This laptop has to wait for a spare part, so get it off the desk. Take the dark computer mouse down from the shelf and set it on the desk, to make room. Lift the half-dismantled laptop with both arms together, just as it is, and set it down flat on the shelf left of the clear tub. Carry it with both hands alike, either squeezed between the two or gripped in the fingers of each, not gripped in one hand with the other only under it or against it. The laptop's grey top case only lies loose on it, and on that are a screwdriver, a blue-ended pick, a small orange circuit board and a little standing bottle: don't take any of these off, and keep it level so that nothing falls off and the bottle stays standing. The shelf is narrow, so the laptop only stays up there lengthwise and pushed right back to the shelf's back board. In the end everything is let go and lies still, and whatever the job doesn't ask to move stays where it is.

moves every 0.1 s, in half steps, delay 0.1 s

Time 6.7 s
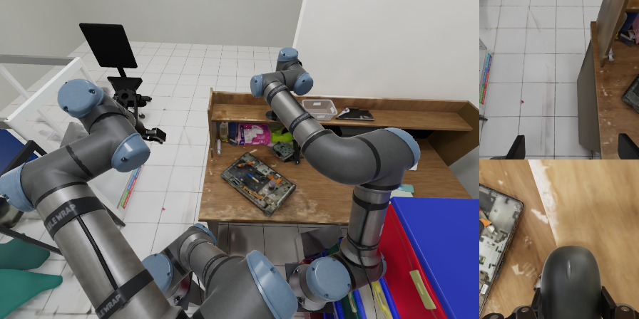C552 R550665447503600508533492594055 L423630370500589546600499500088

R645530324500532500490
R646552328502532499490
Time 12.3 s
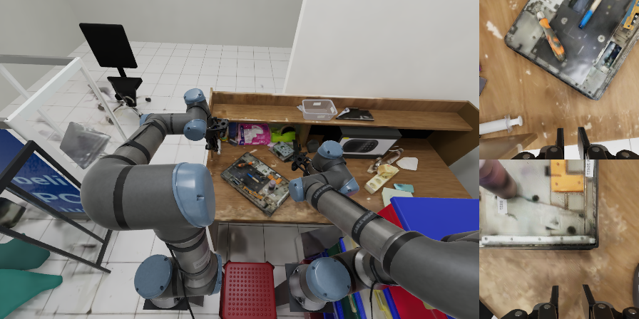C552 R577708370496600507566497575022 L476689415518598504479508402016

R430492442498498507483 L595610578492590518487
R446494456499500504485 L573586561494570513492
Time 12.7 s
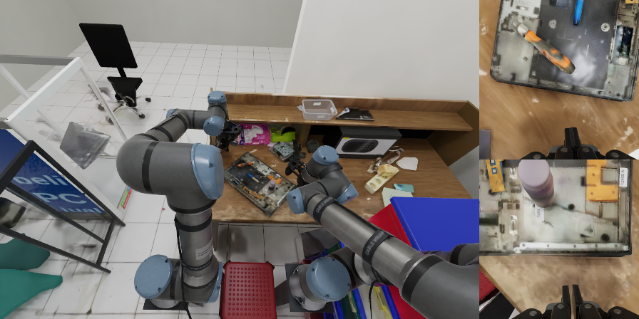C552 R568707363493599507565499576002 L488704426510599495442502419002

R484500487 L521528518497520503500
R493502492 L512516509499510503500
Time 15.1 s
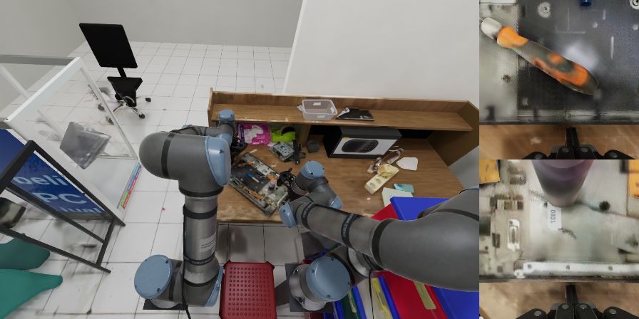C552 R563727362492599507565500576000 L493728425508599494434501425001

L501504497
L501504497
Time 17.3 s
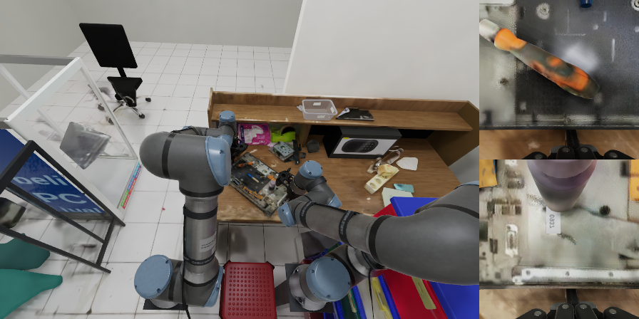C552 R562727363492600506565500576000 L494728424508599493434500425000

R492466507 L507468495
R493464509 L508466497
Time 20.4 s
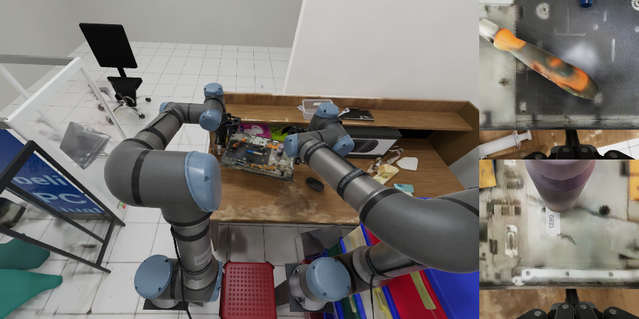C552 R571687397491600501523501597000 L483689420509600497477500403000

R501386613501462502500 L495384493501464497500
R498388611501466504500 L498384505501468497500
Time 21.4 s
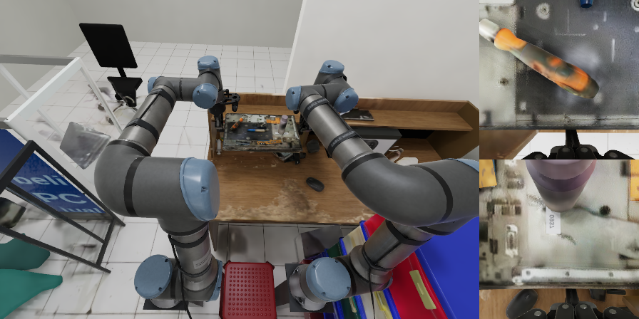C552 R572663420491600500499500600000 L481664422510599500501500400000

R491494505 L507492502
R492496503 L507494502
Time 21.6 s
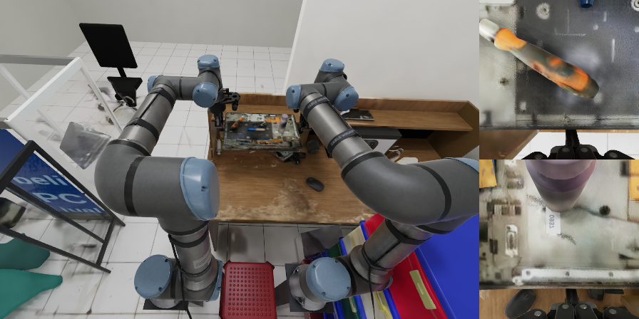C552 R572662421491600500499500600000 L481663422510599500501500400000

R492498503 L507496502
R492498503 L507496502
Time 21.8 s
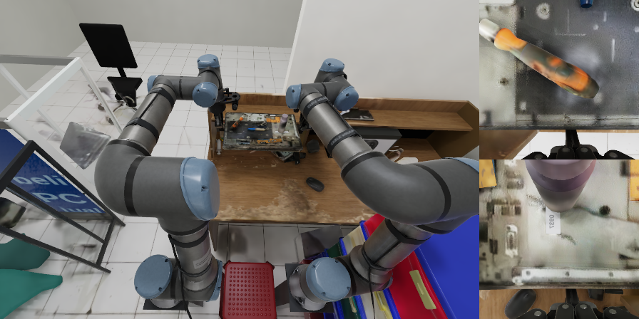C552 R572662421491600500499500600000 L481663422510599500501500400000

R492498503 L507498502
R492498503 L507498502
R492498503 L506498500
R492498503 L506498500
R492498503 L506496500
R492500514 L507500512
R492502526 L506502523
R492504537 L507504536
R492506543 L507506542
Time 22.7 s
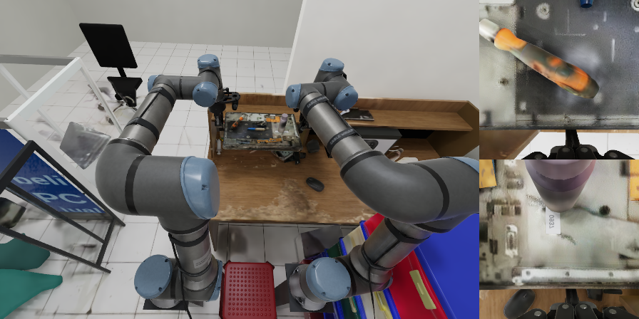C552 R572662422491600500499500600000 L481663423510599500501500400000

R492508548 L508506546
R492508550 L508506546
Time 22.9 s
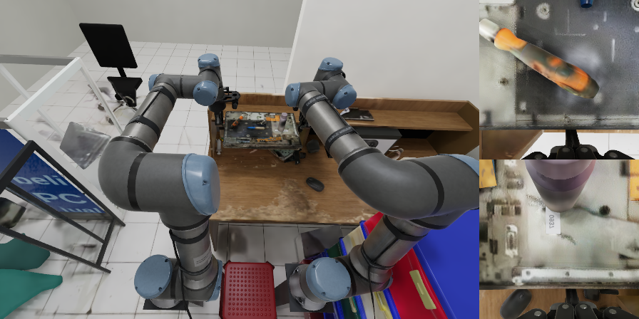C552 R572663425491600500499500600000 L481664426510599500501500400000

R491510550 L507508549
R491510550 L507508549
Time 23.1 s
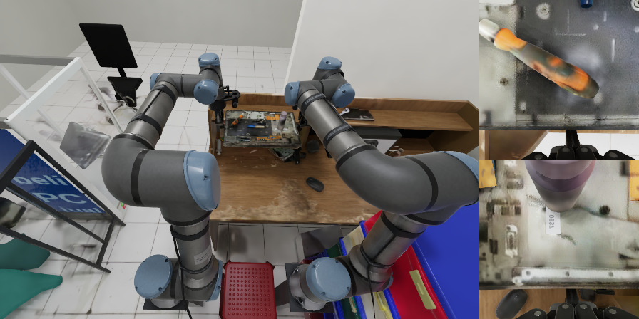C552 R572663428491600500499500600000 L481665429510599500501500400000

R491510550 L507508549
R491510550 L507508549
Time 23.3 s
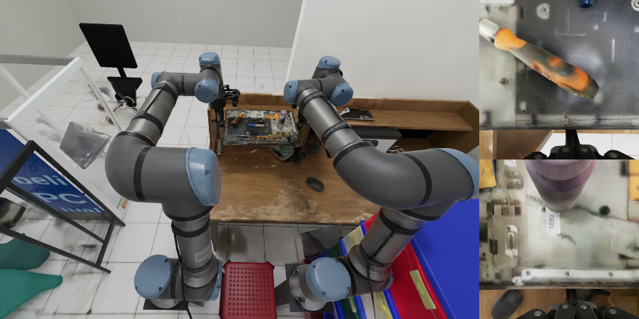C552 R572664431491600500499500600000 L481665431510599500501500400000

R492508548 L508506546
R492508548 L508506546
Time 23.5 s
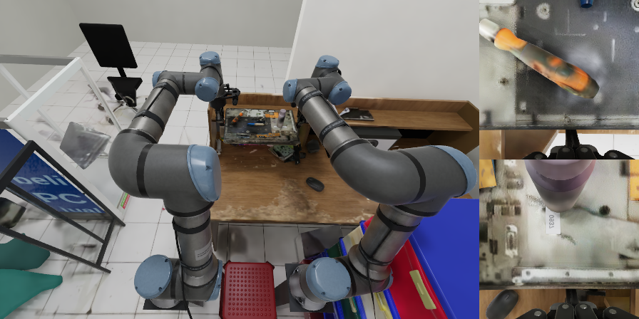C552 R572665433491600500499500600000 L481666434510599500501500400000

R492508548 L508506546
R492508550 L508508546
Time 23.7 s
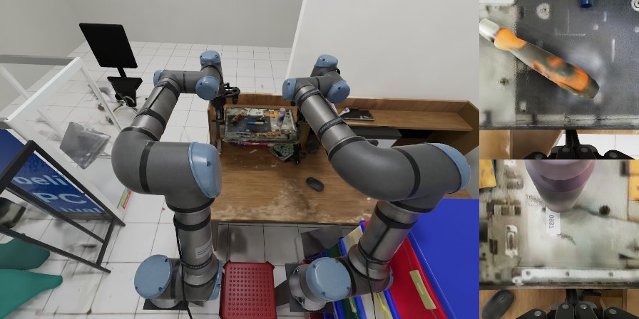C552 R572665436491600500499500600000 L481666437510599500501500400000

R491508550 L509508548
R491508552 L507508549
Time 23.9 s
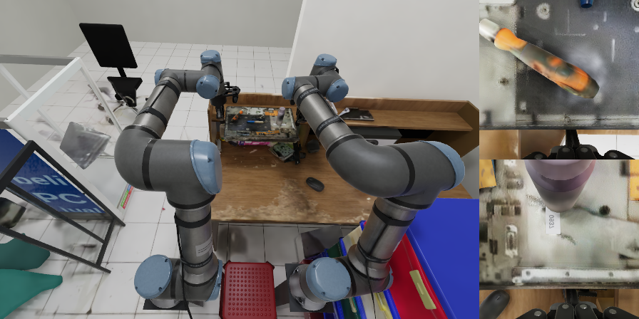C552 R572666439491600500499500600000 L481667440510599500501500400000

R491510552 L507508549
R490508548 L508508546
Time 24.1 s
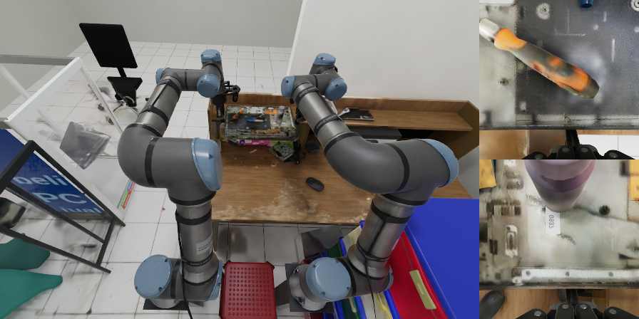C552 R572666442491600500499500600000 L481668443510599500501500400000

R491508546 L508506544
R492508543 L509506542
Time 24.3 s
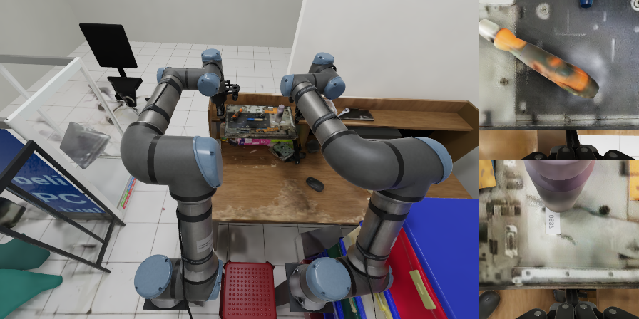C552 R572667445491600500499500600000 L481668445510599500501500400000

R491508539 L508506540
R490506538 L509504535
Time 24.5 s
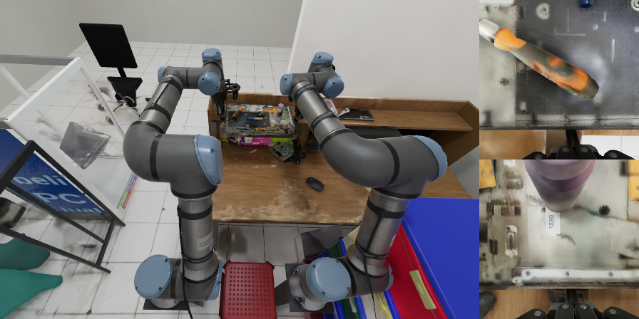C552 R572668447491600500499500600000 L481669448510599500501500400000

R491506533 L508504533
R490504525 L508502523
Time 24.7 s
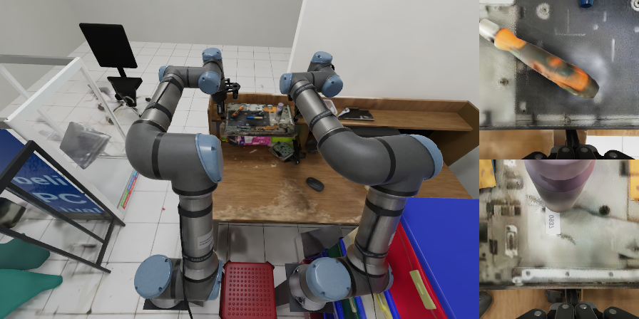C552 R572668449491600500499500600000 L481669450510599500501500400000

R491504522 L508502521
R490504521 L509504518
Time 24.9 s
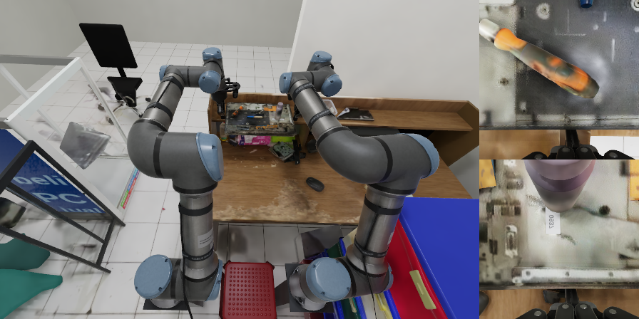C552 R572668451491600500499500600000 L481670452510599500501500400000

R490504521 L509504518
R490504521 L509504518
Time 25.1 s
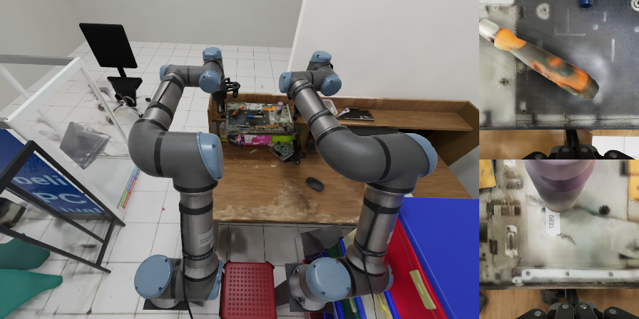C552 R572669452491600500499500600000 L481670453510599500501500400000

R490504521 L509504518
R490504519 L509502518
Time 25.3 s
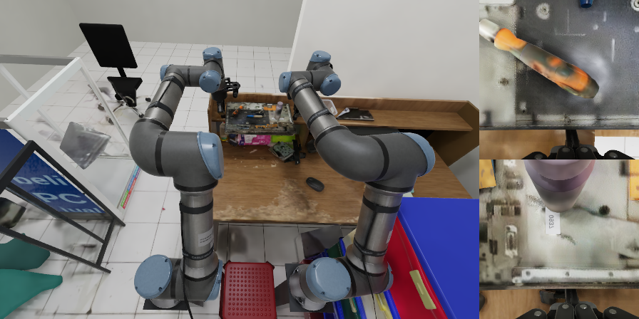C552 R572669453491600500499500600000 L481670454510599500501500400000

R490504514 L509502514
R490504514 L509500512
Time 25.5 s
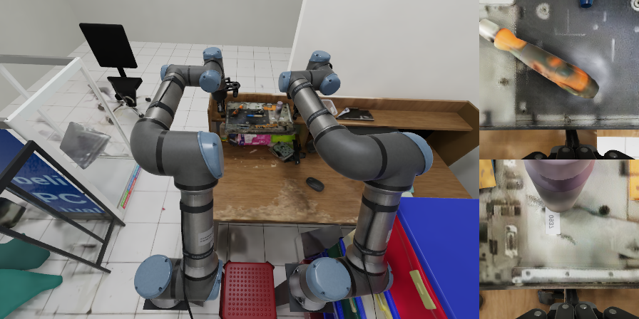C552 R572669454491600500499500600000 L481671455510599500501500400000

R490504512 L508502510
R490504512 L508502510
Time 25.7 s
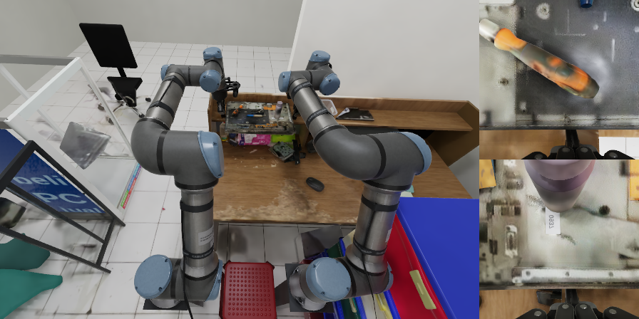C552 R572670455491600500499500600000 L481671456510599500501500400000

R490504512 L508502510
R491504510 L510502509
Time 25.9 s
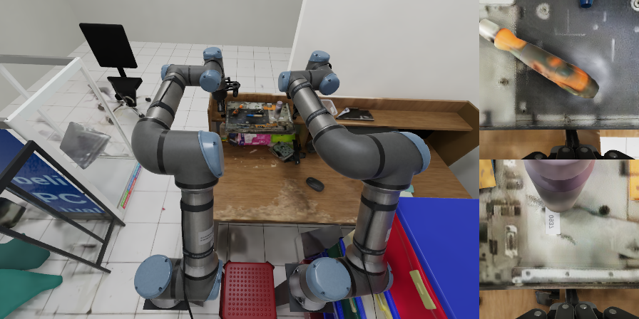C552 R572670456491600500499500600000 L481671456510599500501500400000

R491502510 L510500509
R490502508 L509500507
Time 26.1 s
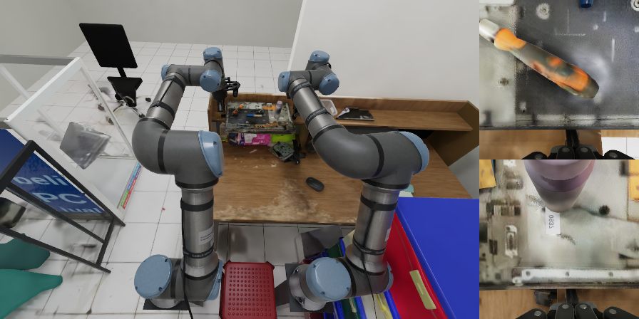C552 R572670456491600500499500600000 L481671457510599500501500400000

R491502510 L509500507
R491500510 L509500507
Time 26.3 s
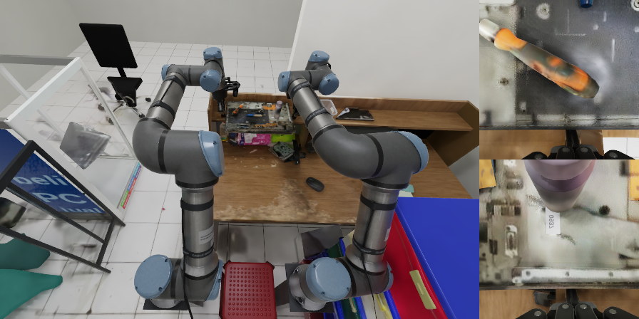C552 R572670457491600500499500600000 L481672457510599500501500400000

R491500510 L509500507
R491500510 L509500507
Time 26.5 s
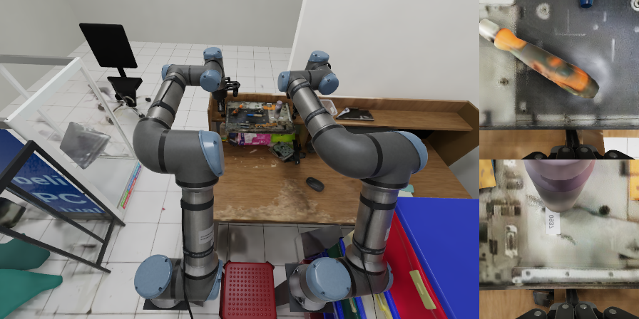C552 R572671457491600500499500600000 L481672458510599500501500400000

R490500508 L509498507
R490500508 L509498507
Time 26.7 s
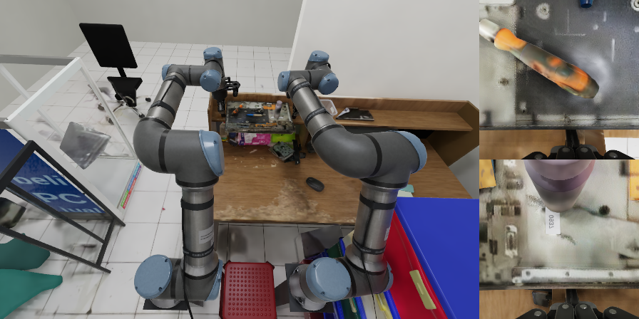C552 R572671458491600500499500600000 L481672458510599500501500400000

R491500510 L509498507
R491500510 L509498507
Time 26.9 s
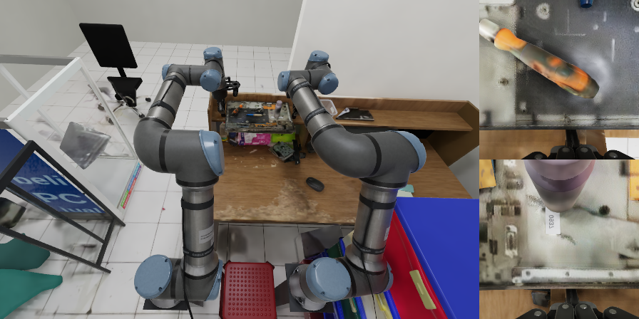C552 R572671458491600500499500600000 L481672458510599500501500400000

R490500508 L509498507
R490500508 L510498505
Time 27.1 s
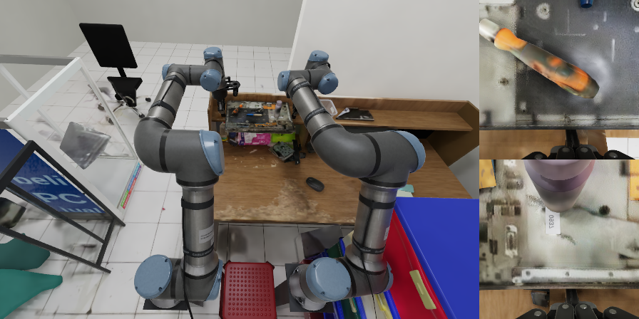C552 R572671458491600499499501600000 L481672459510599500501500400001

R490500508 L510498505
R489500506 L510498503
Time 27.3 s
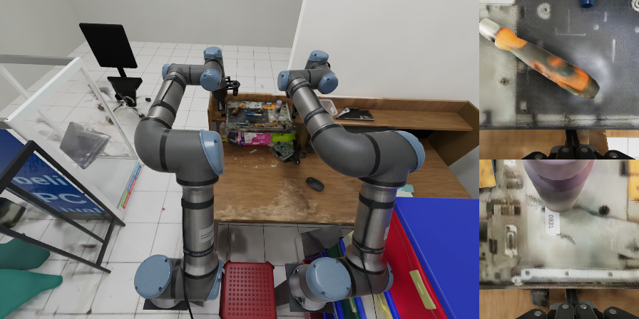C552 R572671458491600499499501600000 L481672459510599500501500400001

R489500506 L509498501
R489500506 L511498500
R487500505 L509498501
R487500505 L509498501
R487500505 L509498501
R489500504 L509498501
R489500504 L509498501
R489500504 L509498501
R489500504 L509498501
R493498505 L504498501
R498498505 L500496500
R503496503 L494494500
R510494503 L489490498
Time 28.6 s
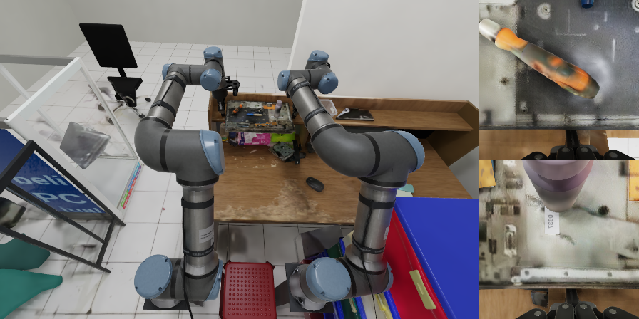C552 R572671458491600499499501600000 L481672459511599500501500400001

R509474501 L489470498
R510456498 L490448495
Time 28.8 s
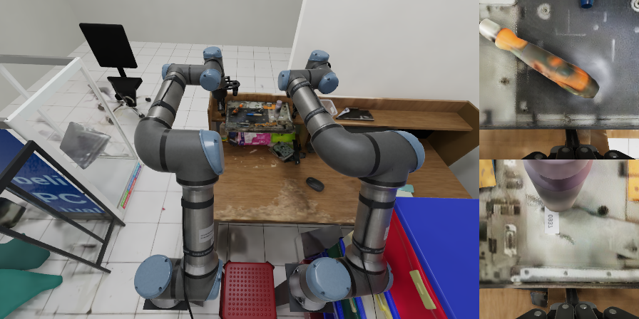C552 R572670459490600500499500600000 L481672459511599500501500400001

R510428492500498500514 L490420489500498500514
R505404485500498500507 L492396484501498502507
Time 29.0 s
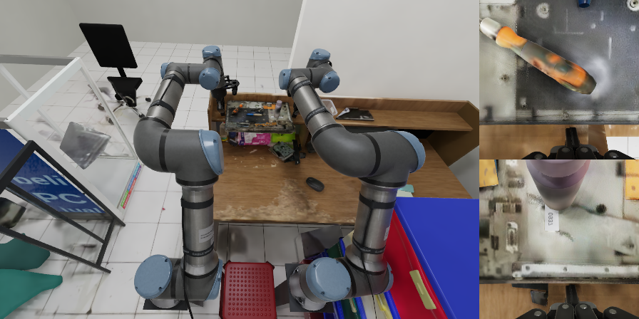C552 R573668458490600499499500600000 L480669459511599500501500400001

R505388462500498500540 L493384458501498502540
R505380438500500500540 L491378435501500502540
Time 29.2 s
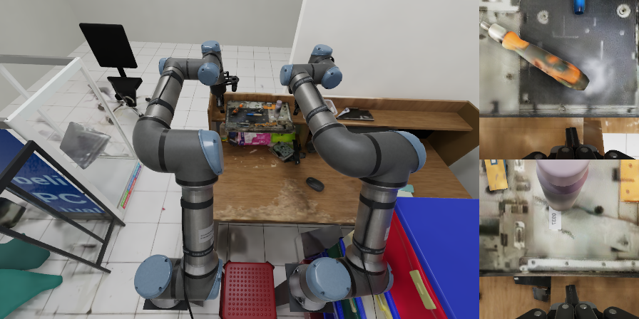C552 R573663458490600499498501600003 L480664458511599500501500400007

R506382417500500500540 L491382416500500500540
R506386404502500499540 L490386403500500500540
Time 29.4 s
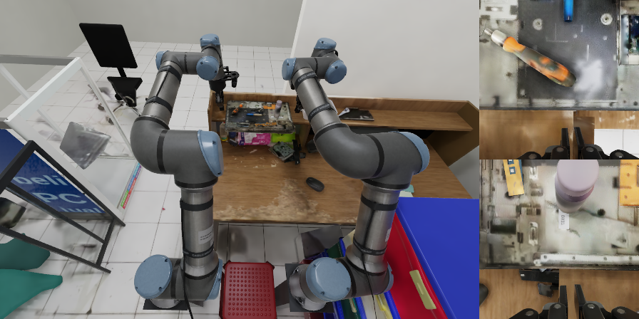C552 R574656455490600499498501600013 L480657455511599500501500400016

R505408413500500500540 L492408414500500500540
R505430426500500500540 L493428428500500500540
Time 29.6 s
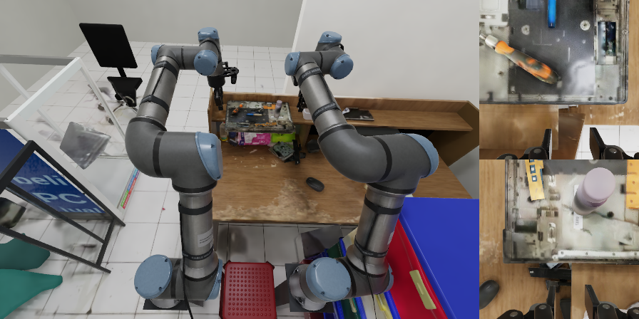C552 R574649449490600499498500600037 L479651450511599500501500400046

R503454450500500500540 L495450451502500499536
R502472470500500500539 L495468470502500499538
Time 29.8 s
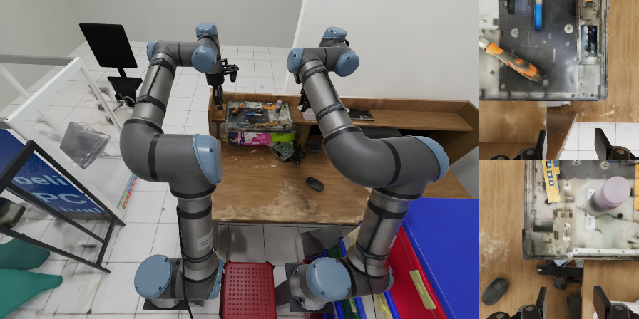C552 R574645444490600499498500600050 L479646445511599500501500400056

R501486485500500500535 L498482482502500499525
R501492491500500500525 L498490490500500500509
